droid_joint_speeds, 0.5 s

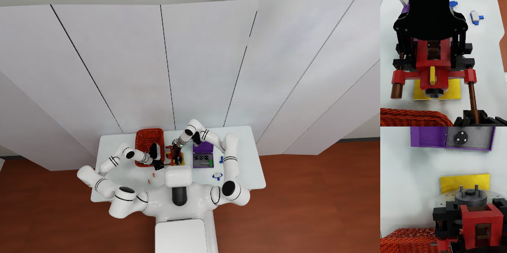R joints 75 97 -125 -67 84 77 144, 344 37 179, -2 35 -94, -100 -8 0, 54. L joints -31 -73 120 107 -82 -68 37, 275 119 148, 4 -45 -89, -100 -7 -1, 16. Camera -178 -34 1420, 50 -3 -87, -7 -100 0

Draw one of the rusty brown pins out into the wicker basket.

[0.00, 0.00, 0.00, 0.00, 0.00, 0.00, 0.00, 0.78, 0.10, 0.20, -0.09, -0.24, -0.07, -0.04, 0.25, 0.99]
